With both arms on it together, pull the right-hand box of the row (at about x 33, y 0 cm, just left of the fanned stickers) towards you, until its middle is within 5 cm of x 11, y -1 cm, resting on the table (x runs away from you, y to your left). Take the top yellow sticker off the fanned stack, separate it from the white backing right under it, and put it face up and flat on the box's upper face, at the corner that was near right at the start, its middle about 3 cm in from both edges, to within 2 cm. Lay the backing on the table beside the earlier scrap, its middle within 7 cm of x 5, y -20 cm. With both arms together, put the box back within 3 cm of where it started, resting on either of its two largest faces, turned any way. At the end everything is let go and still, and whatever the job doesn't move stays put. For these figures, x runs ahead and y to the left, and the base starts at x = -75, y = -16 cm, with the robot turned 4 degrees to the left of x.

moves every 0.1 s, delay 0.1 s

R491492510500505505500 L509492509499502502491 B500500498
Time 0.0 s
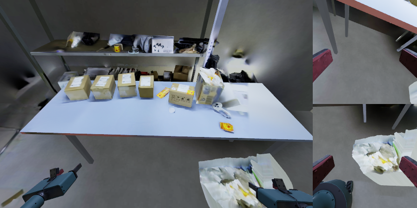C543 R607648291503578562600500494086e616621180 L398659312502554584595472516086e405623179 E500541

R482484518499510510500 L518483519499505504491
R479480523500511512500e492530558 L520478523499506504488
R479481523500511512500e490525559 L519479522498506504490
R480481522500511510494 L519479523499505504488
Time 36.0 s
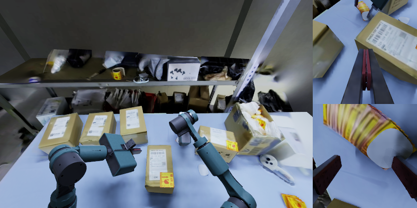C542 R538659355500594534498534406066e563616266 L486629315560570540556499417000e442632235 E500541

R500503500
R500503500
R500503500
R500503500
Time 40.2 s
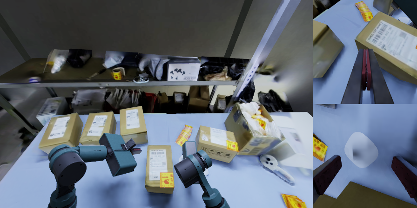C542 R539662315500594535497535406065e561627227 L486629315560570540556499417000e442632235 E500541

R503501486
R504500487
R505501487
R505501487
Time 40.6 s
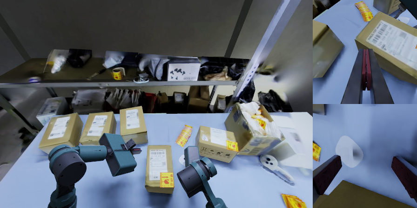C542 R541662310500594535497535406065e561627221 L486629315560570540556499417000e442632235 E500541

R505500487
R506501488
R507501488
R508500489
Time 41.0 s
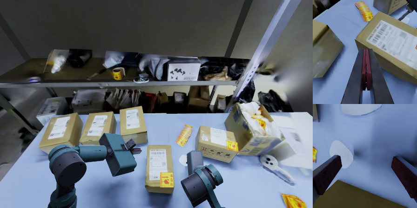C542 R543662305500594535497535406065e563628217 L486629315560570540556499417000e442632235 E500541

R509501489
R509501489
R510501489
R511501490
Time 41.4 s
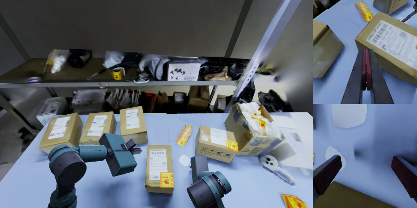C542 R546662301499594535497535406065e565628212 L486629315560570540556499417000e442632235 E500541

R511501490
R511501490
R511500490
R511500490
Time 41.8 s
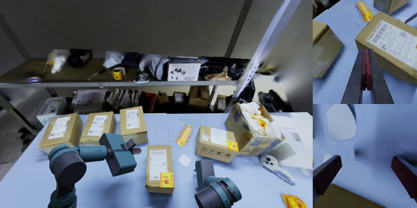C542 R550662297499594535497535406065e567629208 L486629315560570540556499417000e442632235 E500541

R506494494
R500500500500500500500
R500500500500500500500
R505498496
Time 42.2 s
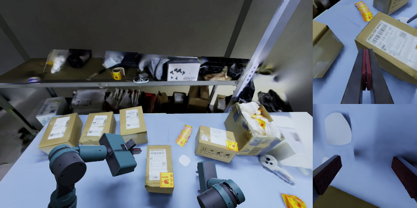C542 R551661296499594535498535406066e568629207 L486629315560570540556499417000e442632235 E500541

R502500498
hold
hold
R497492509
R494484517
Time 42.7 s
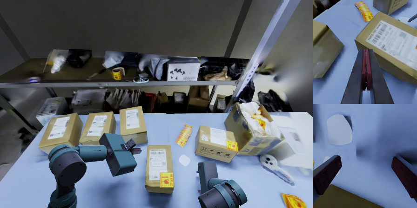C542 R552661296500594533498533406066e567629209 L486629315560570540556499417000e442632235 E500541

R494489517
R494497514
R496500513
R496500513
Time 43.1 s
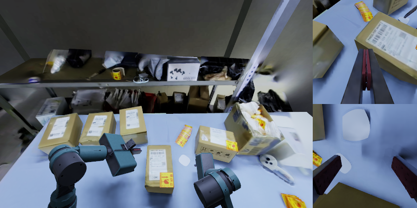C542 R550658302500594534498534406066e564629216 L486629315560570540556499417000e442632235 E500541

R495500513
R495500513
R496501513
R496501513
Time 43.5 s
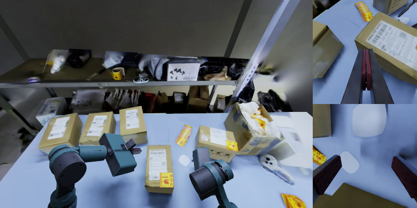C542 R548658308500594534498534406066e563628222 L486629315560570540556499417000e442632235 E500541

R495500513
R495500513
R495500513
R496501513
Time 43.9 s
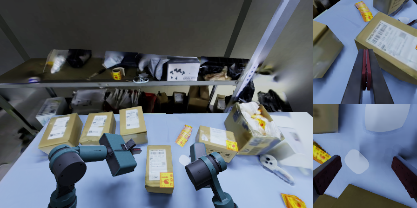C542 R546658314500594534498534406066e562628227 L486629315560570540556499417000e442632235 E500541

R496501513
R496500513
R497500508
R497500507
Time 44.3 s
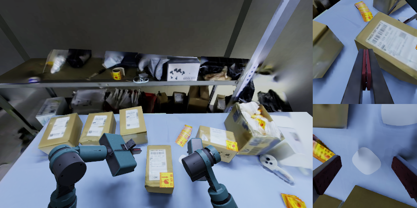C542 R545659318500594534498534406066e562627232 L486629315560570540556499417000e442632235 E500541

R497500508
R497500508
R497500507
R497500507
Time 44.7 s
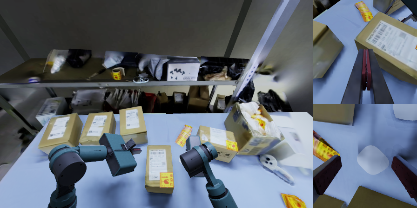C542 R544659321500594534498534406066e562627234 L486629315560570540556499417000e442632235 E500541

R498500507
R498500506
R498500506
R498500505
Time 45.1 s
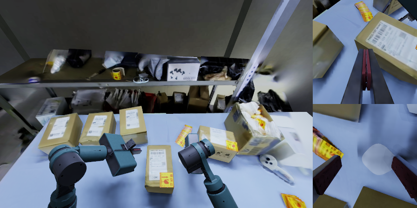C542 R543659324500594534498534406066e561626237 L486629315560570540556499417000e442632235 E500541

R498500505
R498500504
R499500504
R499500504
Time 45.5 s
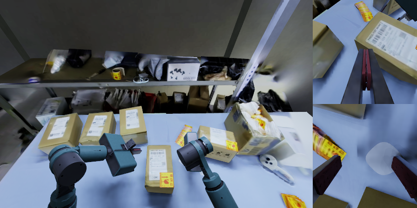C542 R542659326500594534498534406066e561626239 L486629315560570540556499417000e442632235 E500541

R499500502
R499500502
R499500503
R499500503
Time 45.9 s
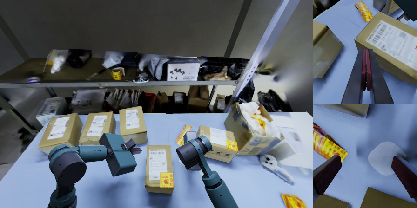C542 R542659327500594534498534406066e561626240 L486629315560570540556499417000e442632235 E500541

R499500503
R499500503
R499500502
R499500502
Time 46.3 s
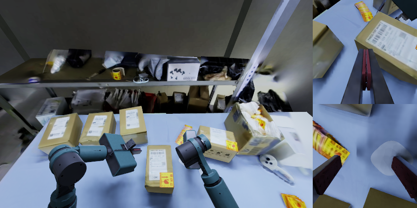C542 R541659328500594534498534406066e561626241 L486629315560570540556499417000e442632235 E500541

R499500503
R499500503
R499500502
R499500502
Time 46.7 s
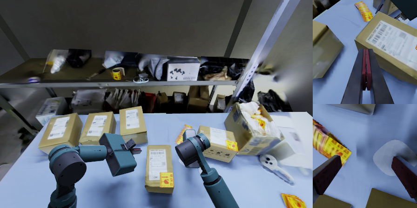C542 R541660329500594534498534406066e561625242 L486629315560570540556499417000e442632235 E500541

hold
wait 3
R500501500
R500502500
R500502500
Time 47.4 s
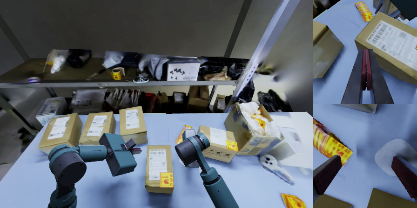C542 R541660330500594534498534406066e561625242 L486629315560570540556499417000e442632235 E500541

R500503500
R500503500
R500502500
R500503500
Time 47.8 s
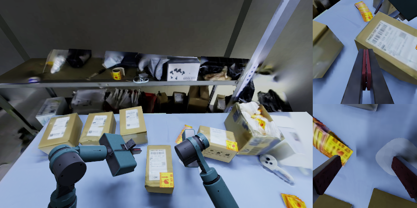C542 R540660330500594535498535406066e561625242 L486629315560570540556499417000e442632235 E500541

R500503500
R500503500
R500503499
R500503499
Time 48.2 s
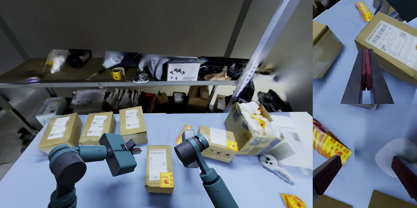C542 R540661330500594535498535406066e561625242 L486629315560570540556499417000e442632235 E500541

R501503500
R501503500
R500503500
R500503500
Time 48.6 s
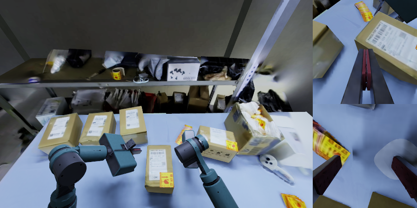C542 R540662330500594535498535406066e562626241 L486629315560570540556499417000e442632235 E500541

R500500500
R500500500
R500500500
R500499499
R501499499
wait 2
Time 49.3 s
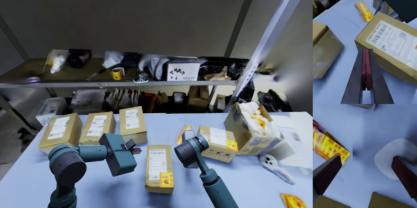C542 R540662330500594535498535406066e562626241 L486629315560570540556499417000e442632235 E500541

hold
R500501498
R501501496
R501501492
R501501489
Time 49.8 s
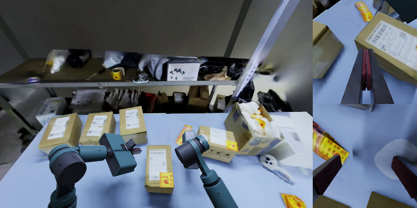C542 R541662329500594535498535406066e562626240 L486629315560570540556499417000e442632235 E500541

R502501488
R502501488
R502501488
R502501488
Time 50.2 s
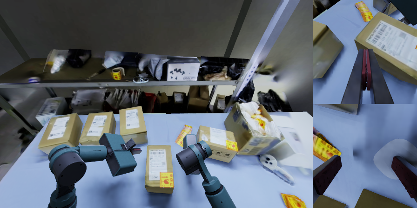C542 R541662324500594535498535406066e562627235 L486629315560570540556499417000e442632235 E500541

R502501488
R502501488
R502501488
R502501487
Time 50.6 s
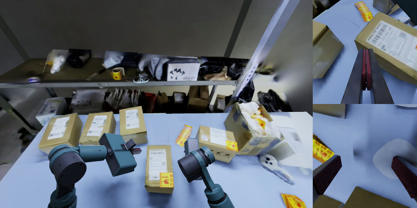C542 R542662319500593535498535407066e562627230 L486629315560570540556499417000e442632235 E500541

R502501487
R503501488
R503501488
R503501488
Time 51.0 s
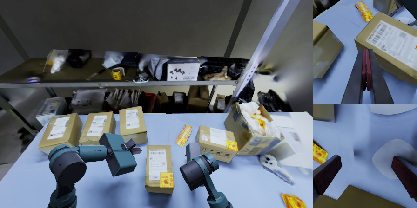C542 R543662314500593536498536407066e562628225 L486629315560570540556499417000e442632235 E500541

R504501489
R505501489
R505501489
R506501489
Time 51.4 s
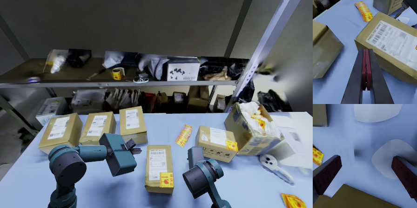C542 R544662310500593536497536407066e563628221 L486629315560570540556499417000e442632235 E500541

R507501489
R507501490
R504501494
R504501495
